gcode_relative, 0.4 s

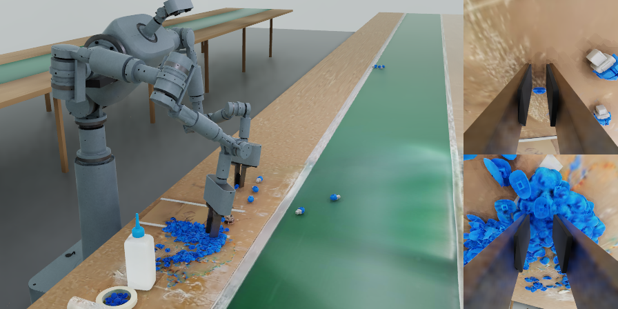R 409 -250 30, -14 -13 -98, 70 -72 0, 26. L 360 175 22, -4 -17 -98, 97 -23 0, 16. Camera 987 -1685 865, -31 89 -34, 94 33 0

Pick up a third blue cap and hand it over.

T1 G91 G1 X0.8 Y0.5 Z-3.1 A0.0 B0.0 C0.0 S24.5
T2 G91 G1 X-0.2 Y0.2 Z-0.3 A0.0 B0.0 C0.0 S12.3
